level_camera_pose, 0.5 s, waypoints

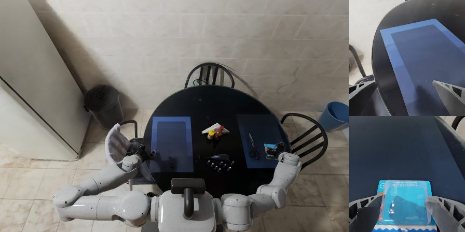R 703 1306 605, 7 70 71, 100 0 -9, 59. L -170 1194 550, 27 64 72, 93 0 -36, 75. Camera 1331, 0 83 56, 100 0 0
R676827401507570571600500491059 L458799387527564572593500464075

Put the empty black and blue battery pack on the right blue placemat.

R675826400506571571600500491077
